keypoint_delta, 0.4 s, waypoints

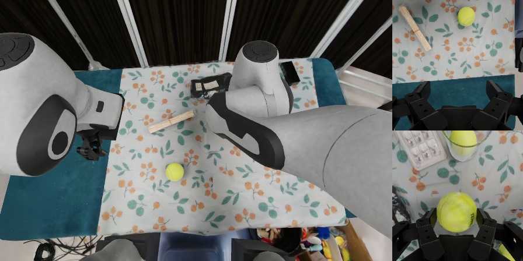R 127 681 309, 1 100 0, -9 0 -100, 60. L -235 531 191, -2 100 3, -10 3 -99, 85. Camera 851, -1 93 36, 100 1 0

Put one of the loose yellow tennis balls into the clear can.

R566444487496501459503500539
